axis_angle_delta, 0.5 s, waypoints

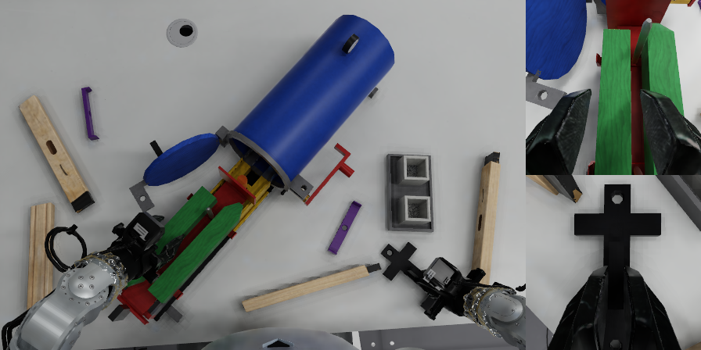R 128 -255 22, 35 38 -86, 72 -69 0, 10. L 210 148 132, 51 -48 -72, -67 -74 1, 38. Camera 123 12 839, 23 -1 -97, -4 -100 0

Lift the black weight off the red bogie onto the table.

right position: -0.2 -0.1 -0.1; rotation: 0.60 0.78 0.19 0.3; gripper: 0.0
left position: -0.2 0.2 -0.2; rotation: 1.00 -0.08 0.06 1.1; gripper: 3.9
